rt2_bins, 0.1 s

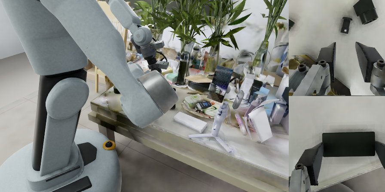R 351 -79 24, 37 7 -93, 18 -98 0, 65. L 483 30 108, 26 -29 -92, -73 -68 1, 28. Camera -49 -720 631, 41 73 -54, 87 -49 0

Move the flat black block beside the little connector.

0 131 130 132 129 128 130 193 119 139 127 128 129 134 184
